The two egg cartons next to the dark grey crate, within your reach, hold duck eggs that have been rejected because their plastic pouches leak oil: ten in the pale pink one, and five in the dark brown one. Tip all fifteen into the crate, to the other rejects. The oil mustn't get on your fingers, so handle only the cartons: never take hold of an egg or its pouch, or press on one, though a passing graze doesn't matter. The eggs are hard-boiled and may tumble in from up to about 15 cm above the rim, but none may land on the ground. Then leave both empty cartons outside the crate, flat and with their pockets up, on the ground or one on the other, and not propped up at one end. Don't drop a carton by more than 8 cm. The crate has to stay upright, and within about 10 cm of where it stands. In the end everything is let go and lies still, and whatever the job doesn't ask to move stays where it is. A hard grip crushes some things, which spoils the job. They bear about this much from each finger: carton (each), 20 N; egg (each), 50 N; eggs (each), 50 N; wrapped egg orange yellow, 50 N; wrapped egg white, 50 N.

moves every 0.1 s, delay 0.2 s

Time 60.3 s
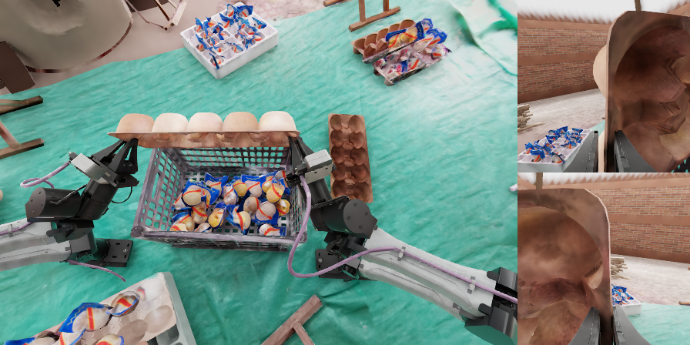C567 R513601313466471589594488532008 L426603315555465575583512445010

R497507540473500503500 L500504543473503503500
R497507538472500503500 L500506543472503503500
R496511537473500503500 L499508542473503503500
R495512535473499503500 L499509540473503502500
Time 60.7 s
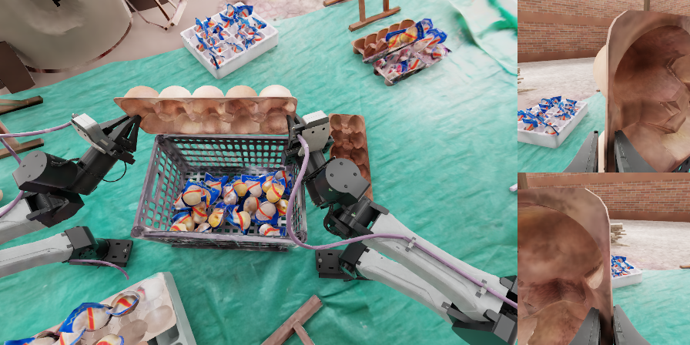C567 R513602326469495595595498531008 L426602329557487581582499442010

R494515533475498504500 L498513538475503502500
R493516533476498504500 L497515537476502501500
R494508521484498504500 L497508525484502500500
R494505522486498505500 L496505525486502500500
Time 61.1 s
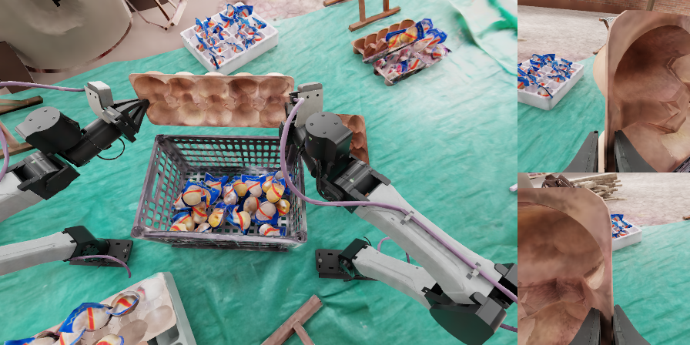C567 R513608339472525593596508526008 L426608343559513580581483444010

R493501525486498506500 L496502529486502500500
R493492524491498506500 L496493526491501500500
R493496527490499506500 L495496528490501500500
R493499528488499506500 L495500529488500500500
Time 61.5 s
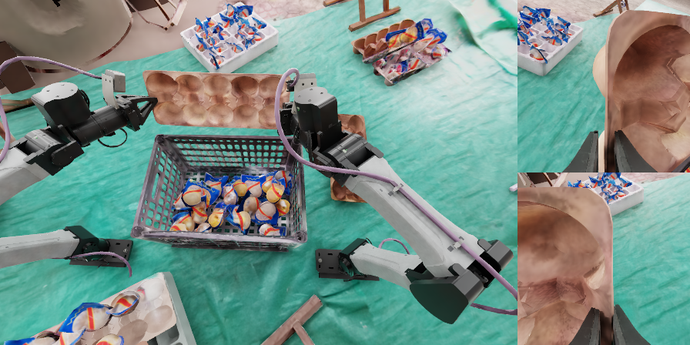C567 R513617346473546585596515522008 L425617352560533573580471447010

R493494526493499505500 L495494527493500499500
R493501526492499505500 L495502527492500500500
R493509523491499506500 L494508525491500500500
R493504525493499506500 L494503527493500500500
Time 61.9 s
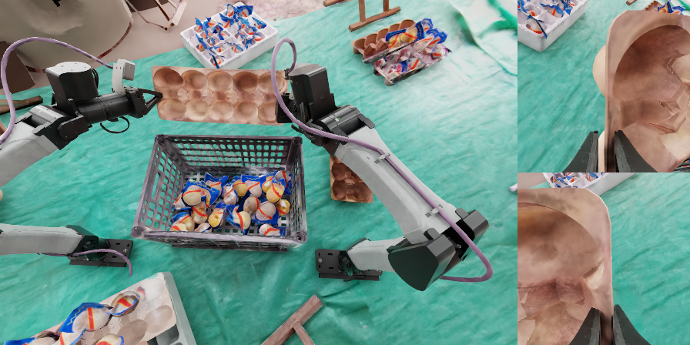C567 R512623352474561575596521517008 L425623359560547565580463453010

R492509526492499506500 L494508527493500500500
R492512526492500506500 L493511527492500500500
R492511527493500506500 L493509527494499500500
R492515528492500506500 L493513529493500501500
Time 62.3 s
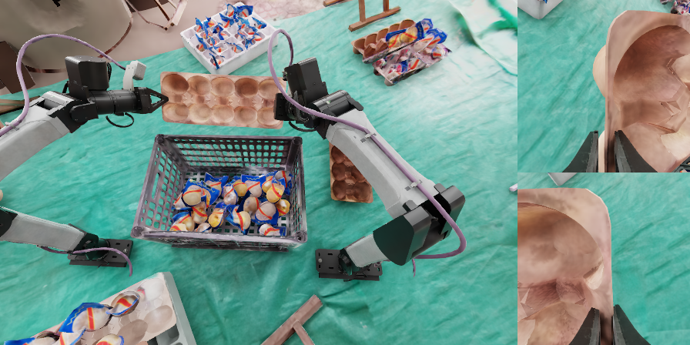C567 R512632356474573563596525511008 L424633365560559554580456460010

R492517528492500506500 L493515529492499501500
R493515529493501506500 L493512530493500501500
R492518527492501506500 L493516529493500501500
R491521526492500507500 L492519528493500501500
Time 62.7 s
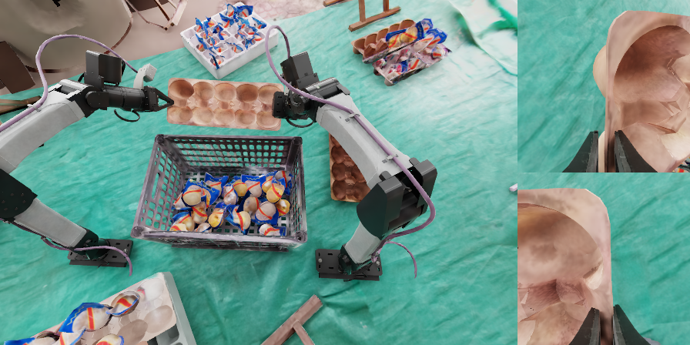C567 R511643361473583550596528505008 L424644370560569542580450468010

R491522526492500507500 L492519527493500501500
R492525524492500507500 L492522525493500501500
R491527523491501507500 L491524525492500502500
R491528523491501507500 L491526525492500502500
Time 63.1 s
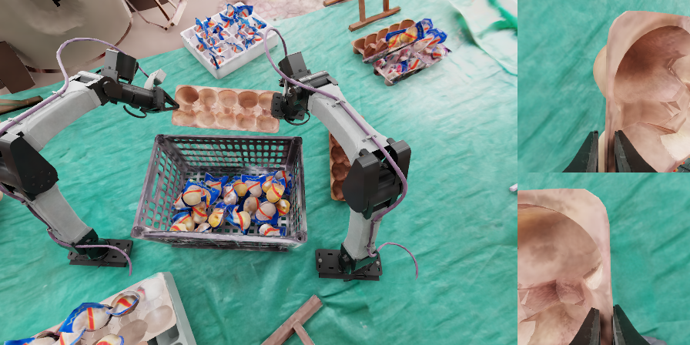C567 R510653365473589537595530499008 L423654375559575530581447475010

R491530522491501507500 L491528524492500502500
R491533521492501507500 L491530522493500502500
R491533519492501507500 L491531520493500502500
R492520518496501506500 L491518518
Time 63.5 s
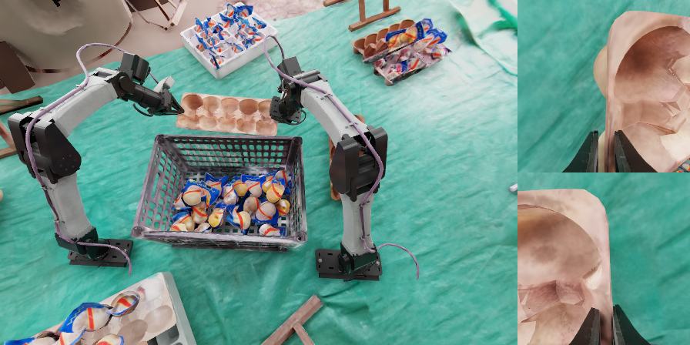C567 R510668368471593521595531492008 L423668379557581515582445484010

R492517517499501506500 L492515517500500500500
R493513516501501506500 L492511516502500500500
R494513518502501506500 L493511519503500500500
R494514519503500506500 L493512519504499500500
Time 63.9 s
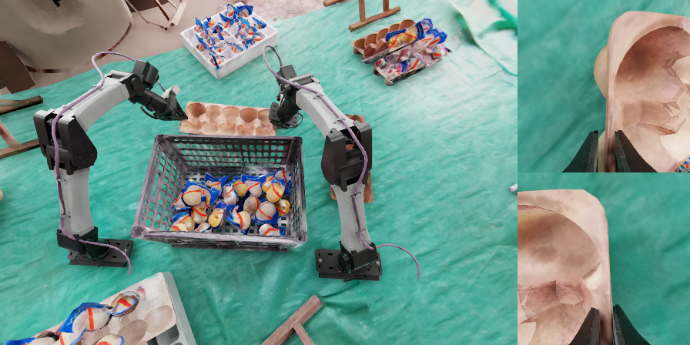C567 R509679369470595511594531487008 L422679380556583506583445490010

R493512520504500506500 L492510519504499500500
R493505520505500506500 L492502519506499500500
R493502521506500505500 L492500520507499500500
R493501522507500505500 L492499520507499500500
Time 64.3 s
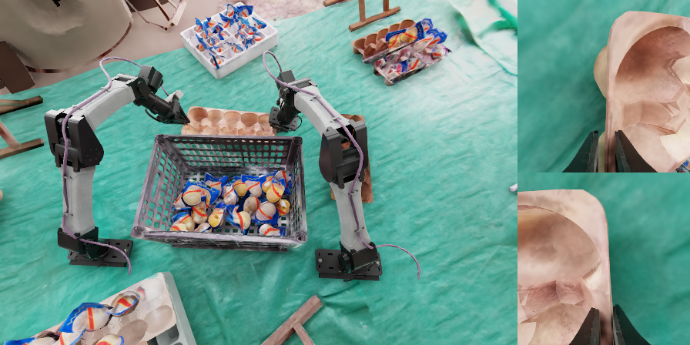C567 R509685368470595506594531485008 L422685380556583501583445493010

R494502521507500505500 L493500520507499500500
R494504521506500505500 L493501520507500500500
R494505520506500505500 L493502520507499500500
R494505521506500505500 L493502520507499500500
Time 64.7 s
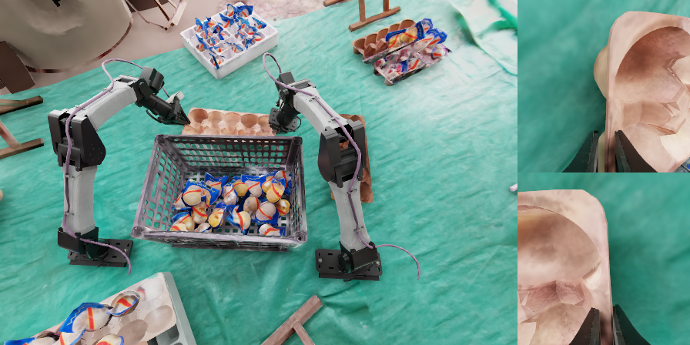C567 R509687369469595505594531485008 L422687380556583501583445493010

R494503519506500505500 L492502519507499500500
R493503519506500505500 L492502519507499500500
R493502519507500505500 L493502519507499500500
R494502519507500505500 L492502519507499500500
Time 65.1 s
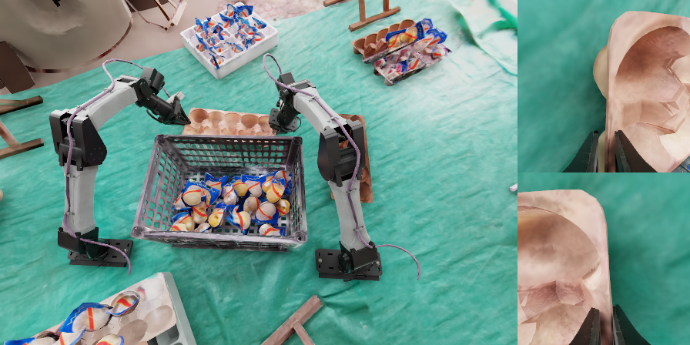C567 R509688369469595505594531484008 L422688381556583500583444494010

R493502519507500505500 L492502519507499500500
R494502518506500505500 L493502517507499501500
R494502517506500504500 L493502516506499501500
R495502515505500504500 L494501514506499501500
R495501513505500503500 L495500511505499502500
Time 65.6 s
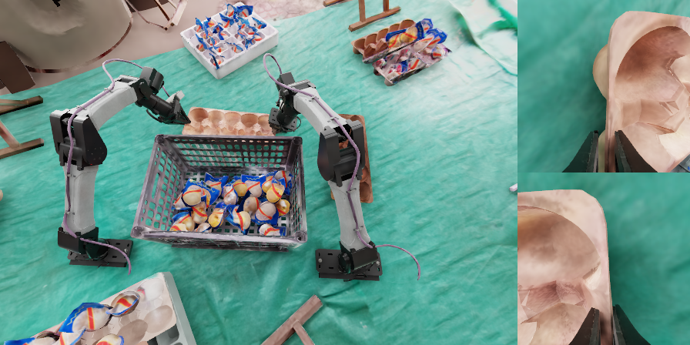C567 R508688370468595506593533485008 L421688382557582501582443492010

R497500509503500502500 L496500507503499502500
R498499506 L497499503
R498499505 L497499503
R499499504 L498499501
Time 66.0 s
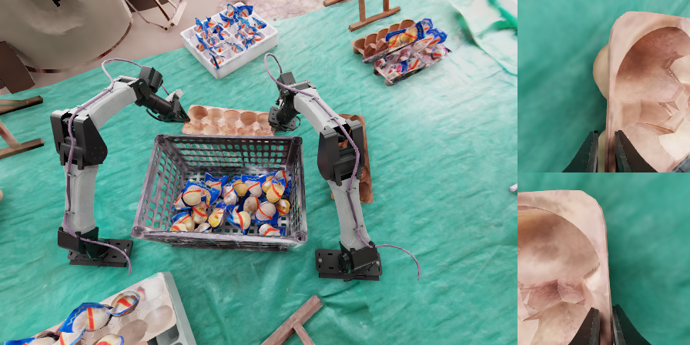C567 R508689372466594508592535485008 L421688385557582504582443491010

R500499502
hold
L500500497
L500500497
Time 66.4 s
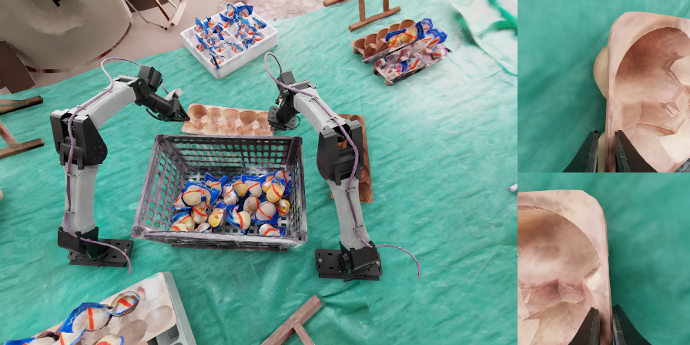C567 R507689374465593509592537486008 L420688386556582506582444490010

L500500497
L500500497
L500500497
L500500497
L500500497
L500500497
L500500497
L500500497
R501500500501500499515 L500500497499500500513
R501500500501500499515 L500500497499500500513
R502500499500500499509 L499500498499500500509
R507502495498500497500 L496500499
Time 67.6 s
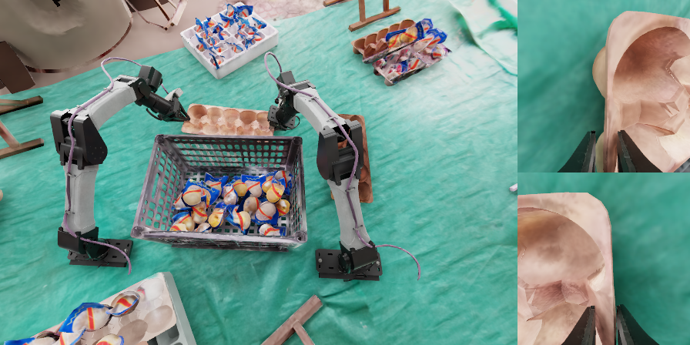C567 R506688374463592511591538486018 L421688386556582506583444490018

R507502495498501498500 L496500500
R507502495498501498500 L496500500
R509496495498501498500 L494495500
R510487497 L492490499
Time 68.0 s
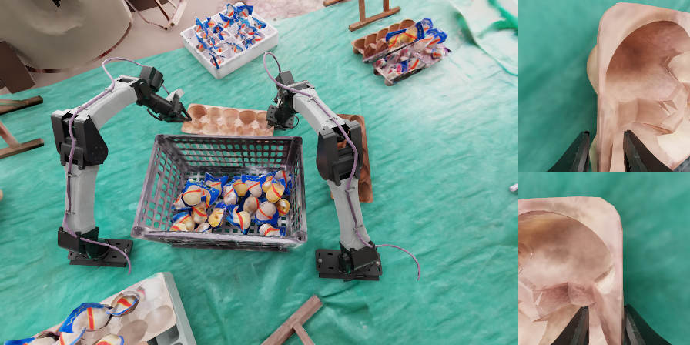C567 R505689374463592511591538487023 L421689385556583505583445490022

R514473496 L485479497
R516460494 L477467497
R519446493 L471455497
R522435495504500500500 L469446497505501500500
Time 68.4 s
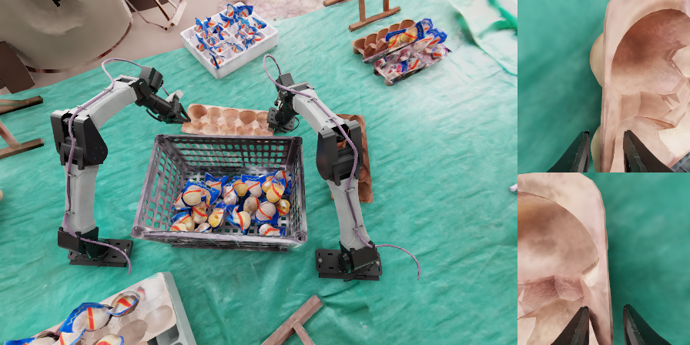C567 R506690372464593507592536485023 L420688383556583503583445492022

R520437496505500500500 L475449497505501500500
R517446496504499500500 L482457497505502500500
R512463495 L490471497503502499500
R508476496 L495482497502502500500
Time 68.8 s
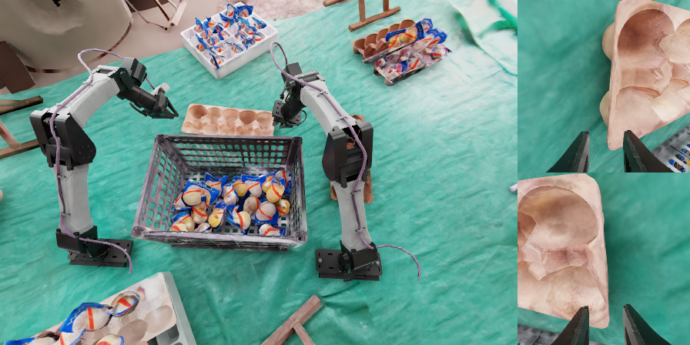C567 R511677370464593508592536485023 L411677383556583504583445493022

R507482498 L496487499502502500500
R506483500 L497487502504502500500
R505482502504500501500 L497488503504501499500
R505483503504500501500 L497489503504501499500
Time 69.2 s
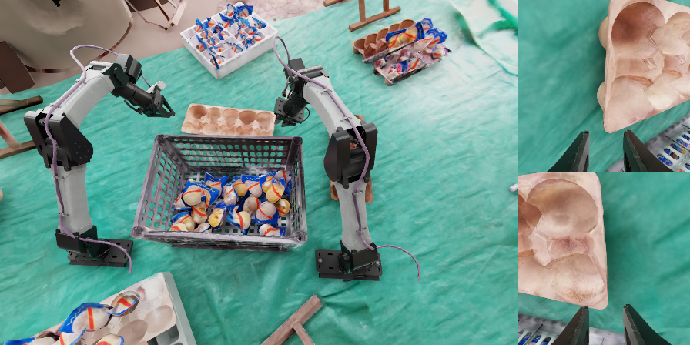C567 R512674369465593507592536485023 L410674381556583503583445493022

R504483503504500501500 L497490503504501499500
R503486502503500501500 L498491503503501500500
R501491501 L499493502
R500497500 L501496501
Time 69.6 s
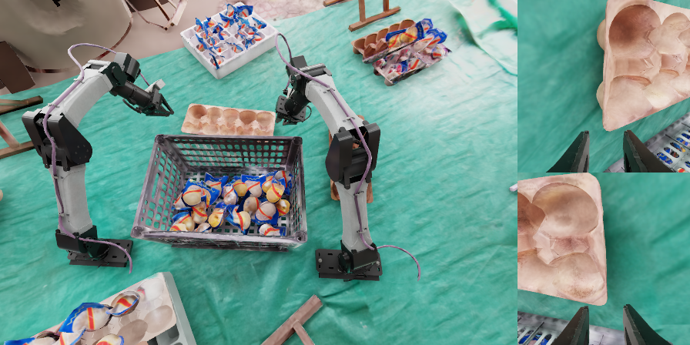C567 R513671369465593509592536485023 L409672382556583504583444491022

hold
hold
hold
hold
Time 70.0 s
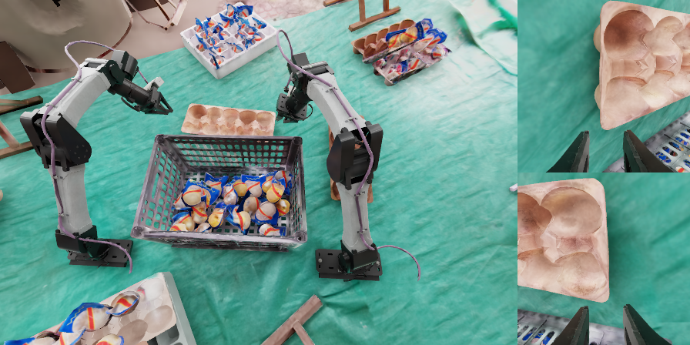C567 R513669370464593510592537486023 L409671382556583505583445490022

hold
hold
hold
hold
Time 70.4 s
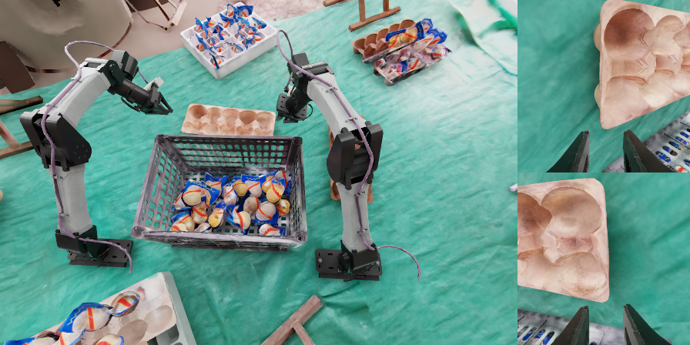C567 R513669370464593510592537486023 L409671382556583505583445490022

hold
hold
L499502500
hold
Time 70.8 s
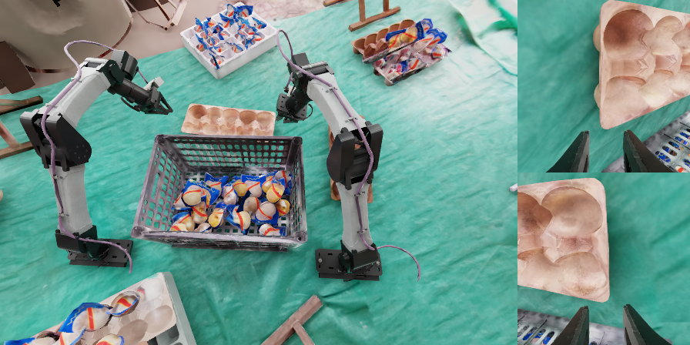C567 R513669370464593510592537486023 L409671382556583505583445490022

hold
hold
hold
hold
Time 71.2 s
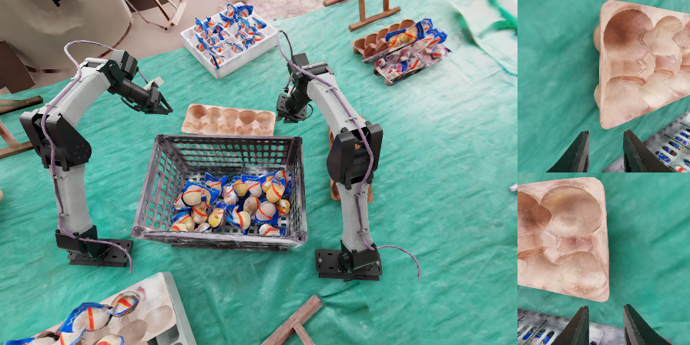C567 R513669369464593510592537486023 L409671382556583505583445490022

done
